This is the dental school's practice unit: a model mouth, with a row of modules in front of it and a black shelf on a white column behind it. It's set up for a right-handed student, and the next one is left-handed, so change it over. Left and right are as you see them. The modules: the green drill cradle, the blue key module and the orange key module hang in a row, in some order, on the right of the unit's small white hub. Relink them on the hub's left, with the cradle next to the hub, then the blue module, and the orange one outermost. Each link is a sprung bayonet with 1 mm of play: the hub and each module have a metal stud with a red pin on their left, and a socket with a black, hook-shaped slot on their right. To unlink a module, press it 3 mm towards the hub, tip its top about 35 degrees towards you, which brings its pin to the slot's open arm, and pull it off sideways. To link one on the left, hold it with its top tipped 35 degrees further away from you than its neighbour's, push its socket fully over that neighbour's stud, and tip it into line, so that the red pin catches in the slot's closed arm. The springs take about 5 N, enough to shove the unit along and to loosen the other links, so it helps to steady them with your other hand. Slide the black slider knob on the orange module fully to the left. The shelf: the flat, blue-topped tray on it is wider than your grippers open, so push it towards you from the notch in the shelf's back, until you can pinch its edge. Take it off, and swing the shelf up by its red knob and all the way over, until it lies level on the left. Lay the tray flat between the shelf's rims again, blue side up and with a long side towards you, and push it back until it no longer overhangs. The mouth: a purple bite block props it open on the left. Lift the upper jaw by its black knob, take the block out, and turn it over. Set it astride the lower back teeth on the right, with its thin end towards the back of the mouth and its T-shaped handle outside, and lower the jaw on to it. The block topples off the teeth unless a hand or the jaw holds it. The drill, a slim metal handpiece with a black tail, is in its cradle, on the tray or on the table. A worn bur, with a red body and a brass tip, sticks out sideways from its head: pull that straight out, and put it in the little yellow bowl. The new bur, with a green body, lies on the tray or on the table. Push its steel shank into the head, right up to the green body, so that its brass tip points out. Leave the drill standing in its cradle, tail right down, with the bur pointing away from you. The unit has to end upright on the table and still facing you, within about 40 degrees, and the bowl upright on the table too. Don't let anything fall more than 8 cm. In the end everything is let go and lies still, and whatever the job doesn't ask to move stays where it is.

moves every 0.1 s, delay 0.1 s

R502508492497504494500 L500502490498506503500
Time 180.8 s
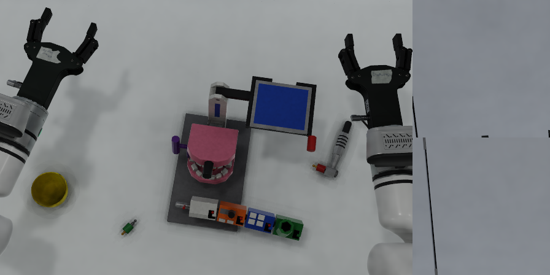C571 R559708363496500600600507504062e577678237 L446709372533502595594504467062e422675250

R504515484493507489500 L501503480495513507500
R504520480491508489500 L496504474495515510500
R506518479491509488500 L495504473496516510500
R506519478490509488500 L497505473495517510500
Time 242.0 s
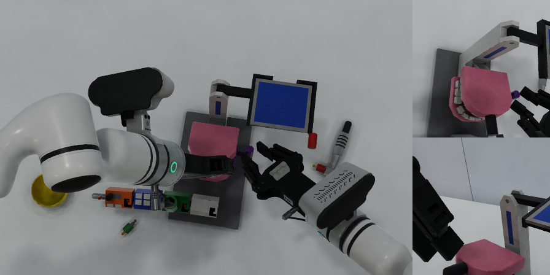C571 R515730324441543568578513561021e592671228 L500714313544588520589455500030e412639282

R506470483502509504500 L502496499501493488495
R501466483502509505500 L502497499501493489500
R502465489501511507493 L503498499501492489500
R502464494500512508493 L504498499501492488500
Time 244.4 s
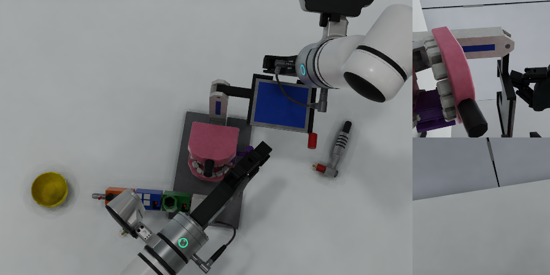C571 R525711351484590540598520495000e579627284 L518713321569500572500400500020e426680238

R500505497
R500501495
R499500492
R501500493
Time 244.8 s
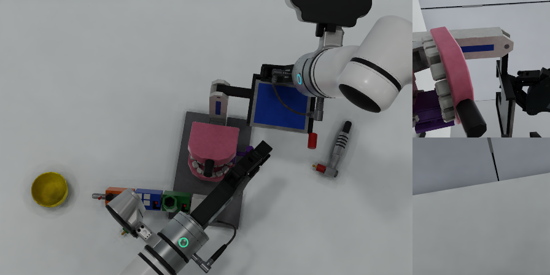C571 R524714349484590540598520494000e579628284 L518712321569500572500400500020e426680238

R501500493
R501500494 Le498498507
R501500493 Le497498507
R501500493
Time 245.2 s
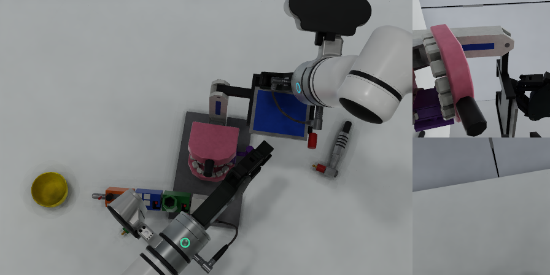C571 R524714346484590540598520494000e581628283 L519712320569500572500400500020e426680239

R502500496 L498501501
R502500499 L498501501
R503500501
R502500501
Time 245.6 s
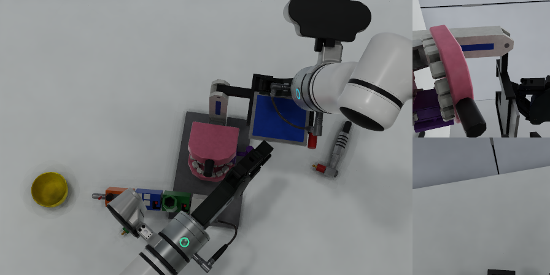C571 R524714345484590540598520495000e581628283 L519713321569500572500400500020e426679239

R502500501
R502500501
hold
hold
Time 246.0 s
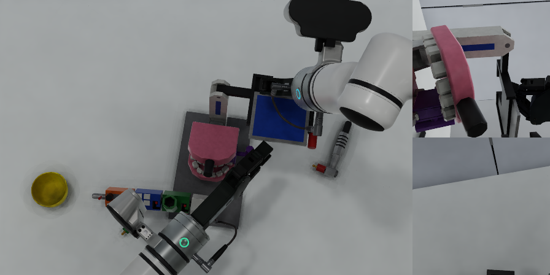C571 R524714345484590540598520494000e582627283 L519713321569500572500400500020e426679240

hold
R502490500500501501514 L504500504
R503479500501501501505 L508500509501501500500
R509478489504502506506 L510500510
R513483477507503511500 L510499509
R513493479504502507500 L507499506
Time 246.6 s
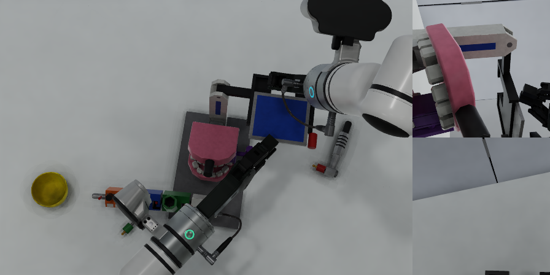C571 R527707342480588544596526491005e588625279 L521713323570500571500400499020e428679243

R510493478505502508507 L506500506
R512490476507504512507 L507501507
R512496478504502508505 L506500505
R510499479505502509507 L503500502499500500481e501498508
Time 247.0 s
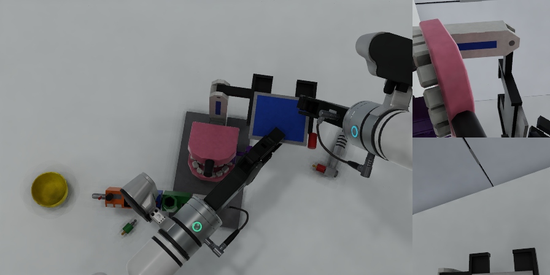C571 R534704334472581551592538489013e604627266 L524712326570499571500400499020e431679245

R512499476506503512507 L501501501499500500481e499498508
R512504477503502509500 L501499499500500500491
R508503484503502508507
R508503485504502508506
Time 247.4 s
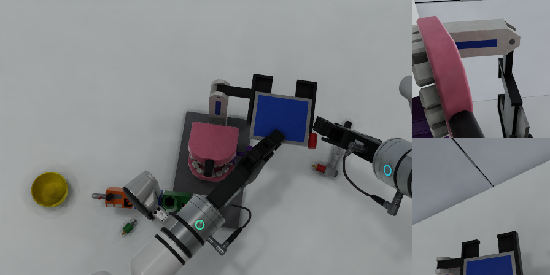C571 R538705326463574557585551489020e613631251 L524712326570500572500400499004e431679247

R510506483503502507500
R507504487502501506500
R504502492501501504500 Le500498507
R504501494502501503505 Le500498507
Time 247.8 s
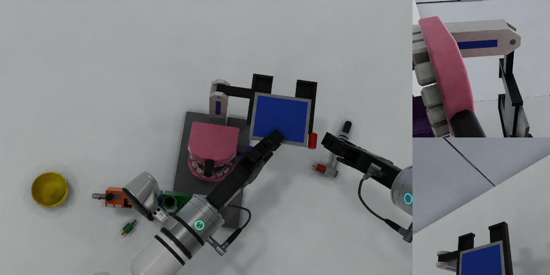C571 R542707321458568560580559489025e617634239 L524713326569500572500400500004e431679247

R504501495502501503505
R502502494501501504500
R502501495502500503500
R504502495502500503500
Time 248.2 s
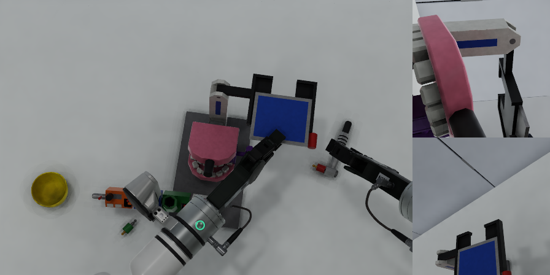C571 R543707318456565562578562489029e618635233 L524712326570500572500400500004e430678248

R504502494501501503500
R503502496
hold
R498498501
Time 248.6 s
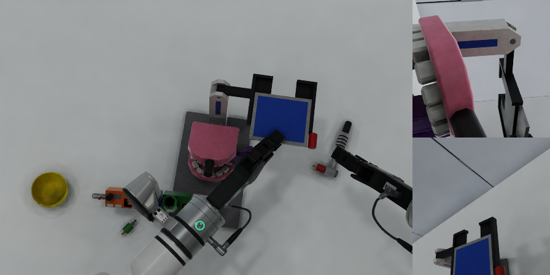C571 R545708316455564563576564489029e618635229 L524713326569500572500400500004e430678248

R498499501
R498499501
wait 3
R491503504 L498493501
R482506509 L497487501
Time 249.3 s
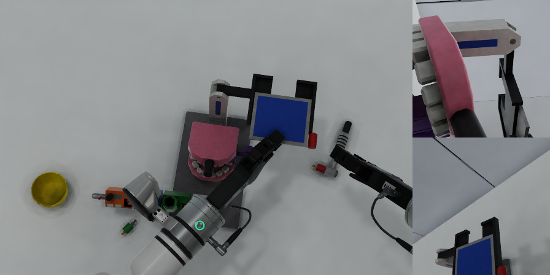C571 R544708317455563563576565489029e618636230 L524712326570500572500400500004e429678248

R478509512500500501500 L483487505
R480511514 L469491509
R486510511 L469496509
R491509508 L470496508
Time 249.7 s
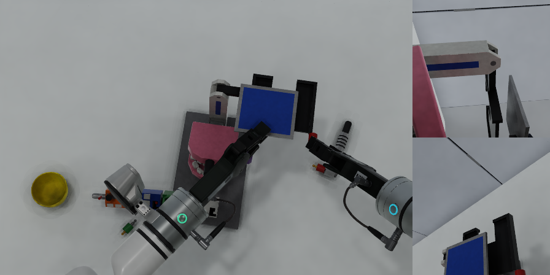C571 R536711321454563563575565490029e614645234 L517708328570500572500400500004e422676248

R495509507 L468495508
R496510507 L464495510
R498506504500500500470 L464494509
R499503501500500500470 L464493509
